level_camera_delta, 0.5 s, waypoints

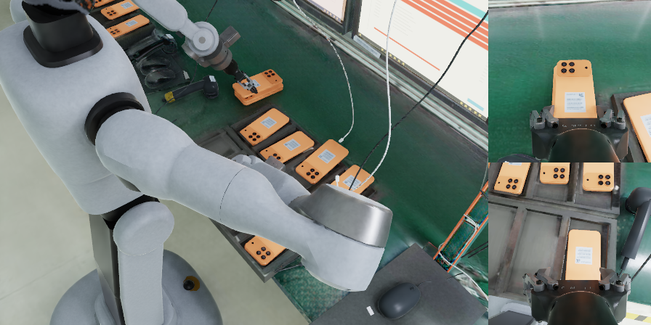R 60 993 624, 19 96 23, 73 2 -69, 91. L 21 1008 1185, 49 82 30, 52 0 -85, 77. Camera 1063, 0 77 64, 100 0 0

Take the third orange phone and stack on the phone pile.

R504511483499504500499 L504517512500499499459
